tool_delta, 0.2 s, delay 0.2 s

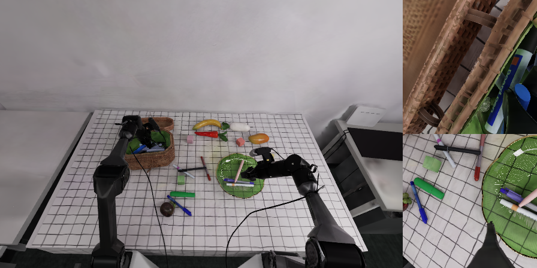R 215 701 360, -50 82 28, 83 36 42, 44. L -261 813 593, 7 97 23, 60 15 -79, 11. Camera 894, 2 78 63, 100 -3 0

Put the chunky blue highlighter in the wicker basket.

R500500500500500500501 L499492496503501499489
